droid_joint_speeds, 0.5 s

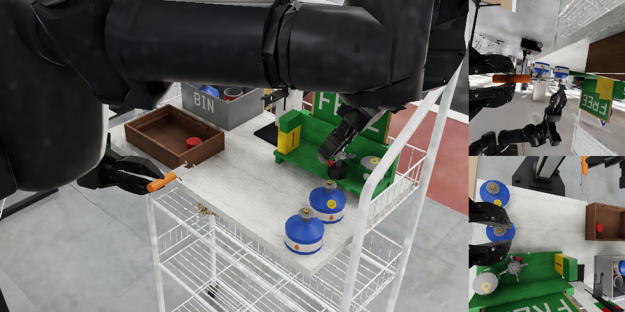R joints 59 -106 -46 -107 -35 17 57, 410 -298 175, 0 42 -91, 100 0 0, 23. L joints 28 39 -32 -119 103 24 -15, 182 -69 129, 40 -92 -4, 18 3 98, 17. Camera -295 -693 720, 61 55 -57, 67 -75 0

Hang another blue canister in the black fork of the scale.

[-0.01, 0.07, 0.03, 0.05, 0.11, -0.10, 0.07, 0.76, 0.00, 0.00, 0.00, 0.00, 0.00, 0.00, 0.00, 1.00]
